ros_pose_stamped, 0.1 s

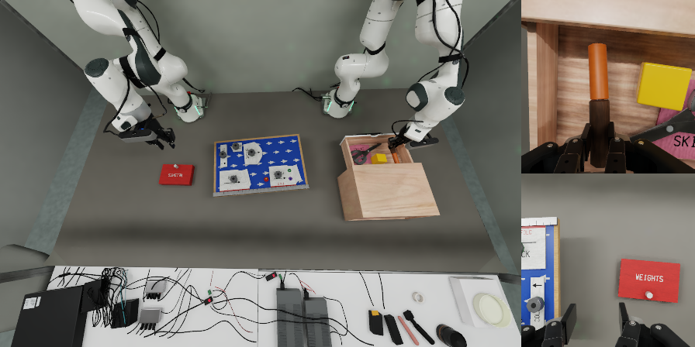R 456 -415 369, 19 7 -98, 6 -100 -6, 50. L 380 706 191, 4 4 -100, 16 -99 -3, 22. Camera 833 38 1054, -33 -4 -94, 0 100 -4
right_pose: {position: {x: 0.4559, y: -0.4151, z: 0.3686}, orientation: {x: -0.994, y: -0.029, z: -0.097, w: 0.033}}
right_gripper: {position: 0.0496}
left_pose: {position: {x: 0.3804, y: 0.7062, z: 0.1907}, orientation: {x: -0.996, y: -0.081, z: -0.019, w: 0.016}}
left_gripper: {position: 0.0216}

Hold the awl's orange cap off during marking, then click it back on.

right_pose: {position: {x: 0.4942, y: -0.4816, z: 0.3904}, orientation: {x: -1.000, y: -0.007, z: -0.027, w: 0.011}}
right_gripper: {position: 0.0500}
left_pose: {position: {x: 0.3699, y: 0.7051, z: 0.1663}, orientation: {x: -0.994, y: -0.068, z: -0.090, w: 0.015}}
left_gripper: {position: 0.0000}
